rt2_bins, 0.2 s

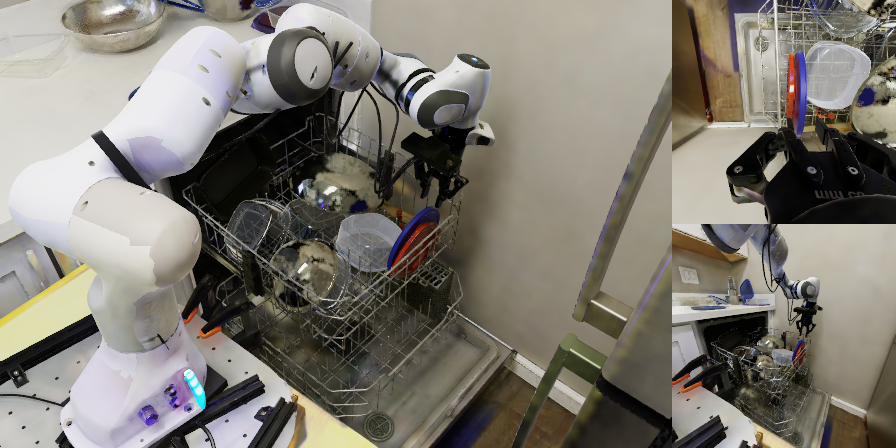R 714 -76 -167, -10 9 -99, 9 99 8, 37. Camera -229 -538 711, 57 45 -68, 62 -79 -1

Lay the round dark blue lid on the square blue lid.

0 127 130 117 129 127 128 164
